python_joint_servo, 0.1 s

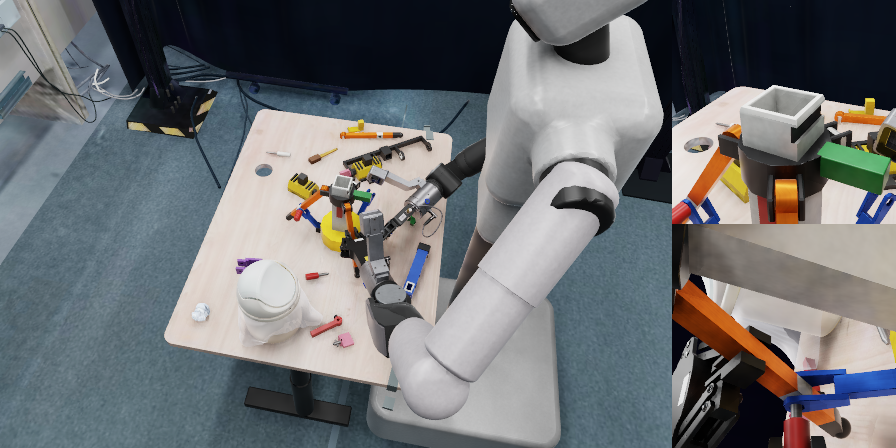R joints -23 18 -20 -75 61 12 44, 267 -16 81, 56 81 -15, 16 -28 -95, 15. L joints -38 42 108 -88 -41 -27 11, 316 -15 120, 45 -83 -33, -88 -47 -2, 12. Camera 214 696 1121, 11 -59 -80, -98 -19 0
right.servo_j([-0.400, 0.305, -0.354, -1.303, 1.056, 0.215, 0.769])
right.gripper.move(0.015)
left.servo_j([-0.665, 0.739, 1.881, -1.540, -0.710, -0.469, 0.196])
left.gripper.move(0.012)

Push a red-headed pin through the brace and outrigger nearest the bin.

right.servo_j([-0.392, 0.306, -0.367, -1.304, 1.049, 0.231, 0.763])
right.gripper.move(0.000)
left.gripper.move(0.000)
